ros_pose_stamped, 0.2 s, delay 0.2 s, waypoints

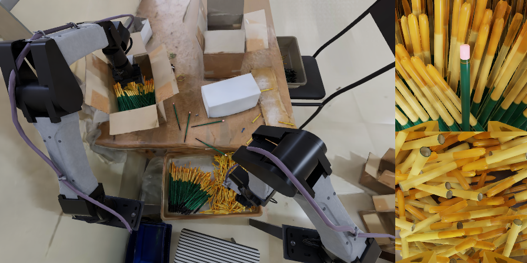R 125 -131 -115, 2 7 -100, 92 -39 -1, 25. L 459 356 122, 4 3 -100, 39 -92 -1, 26. Camera 54 -3 653, 40 13 -91, 15 -99 -8
right_pose: {position: {x: 0.1254, y: -0.1313, z: -0.1154}, orientation: {x: -0.835, y: -0.550, z: -0.026, w: 0.023}}
right_gripper: {position: 0.0252}
left_pose: {position: {x: 0.4591, y: 0.3561, z: 0.1221}, orientation: {x: -0.980, y: -0.200, z: -0.021, w: 0.010}}
left_gripper: {position: 0.0265}

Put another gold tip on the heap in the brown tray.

right_pose: {position: {x: 0.1837, y: -0.1629, z: -0.0103}, orientation: {x: -0.834, y: -0.550, z: -0.034, w: 0.025}}
right_gripper: {position: 0.0264}
left_pose: {position: {x: 0.3997, y: 0.3052, z: 0.1912}, orientation: {x: -0.996, y: 0.088, z: -0.034, w: 0.000}}
left_gripper: {position: 0.0270}
